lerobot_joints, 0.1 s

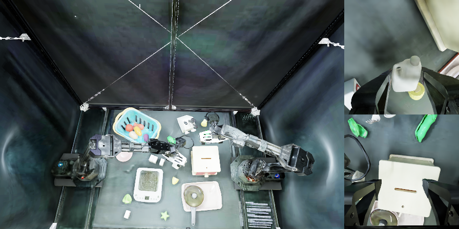R joints -27 -19 26 -2 72 58, 128 -206 220, 11 14 -98, 13 -98 -13, 60. L joints 9 28 0 -11 45 -45, 47 -47 61, -10 -32 -94, -49 -81 33, 39. Camera -223 14 1261, 44 -2 -90, 1 -100 3
{"right_j1.pos": -26.5, "right_j2.pos": -19.3, "right_j3.pos": 26.2, "right_j4.pos": -1.7, "right_j5.pos": 71.9, "right_j6.pos": 57.9, "right_grip.pos": 100, "left_j1.pos": 8.7, "left_j2.pos": 28.3, "left_j3.pos": -0.4, "left_j4.pos": -10.5, "left_j5.pos": 44.6, "left_j6.pos": -45.2, "left_grip.pos": 65}

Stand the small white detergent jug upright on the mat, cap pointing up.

{"right_j1.pos": -26.5, "right_j2.pos": -19.3, "right_j3.pos": 26.2, "right_j4.pos": -1.7, "right_j5.pos": 71.9, "right_j6.pos": 57.9, "right_grip.pos": 100, "left_j1.pos": 6.5, "left_j2.pos": 24.5, "left_j3.pos": 6.0, "left_j4.pos": -5.5, "left_j5.pos": 33.7, "left_j6.pos": -41.5, "left_grip.pos": 48}
